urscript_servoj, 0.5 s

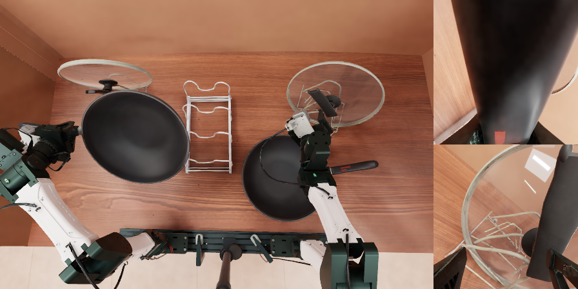R joints 3 83 40 21 11 -40, 430 -264 189, 91 -15 -39, 15 -75 65, 74. L joints 44 93 97 -59 35 -48, 349 460 318, 74 -7 -67, 66 -12 74, 29. Camera 151 0 1019, 22 5 -98, 2 -100 -5
servoj([0.0530, 1.4535, 0.6955, 0.3591, 0.1875, -0.6961]) # right
rq_move(47) # right
servoj([0.7712, 1.6264, 1.6993, -1.0286, 0.6122, -0.8365]) # left
rq_move(175) # left

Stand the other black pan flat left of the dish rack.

servoj([0.0432, 1.4706, 0.7044, 0.4015, 0.3691, -0.6865]) # right
rq_move(46) # right
servoj([0.8139, 1.8216, 1.8153, -1.3469, 0.6242, -0.6426]) # left
rq_move(255) # left
